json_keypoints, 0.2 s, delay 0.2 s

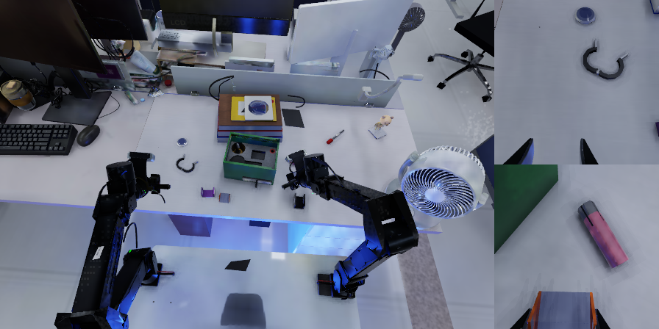R 372 -169 41, 58 23 -78, 45 -89 7, 38. L 262 322 158, 70 0 -71, -1 -100 0, 30. Camera -137 9 932, 52 1 -85, 5 -100 2
{"right": {"points": [302.9, -196.7, 135.1, 359.4, -143.4, 39.3, 385.6, -194.7, 43.5]}, "left": {"points": [177.4, 323.0, 243.6, 261.3, 297.5, 158.1, 261.8, 347.3, 158.2]}}

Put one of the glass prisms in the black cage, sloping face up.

{"right": {"points": [315.9, -207.6, 159.8, 346.6, -175.9, 45.7, 374.3, -213.2, 52.5]}, "left": {"points": [177.4, 322.9, 243.6, 261.3, 297.7, 158.0, 261.8, 347.0, 158.1]}}
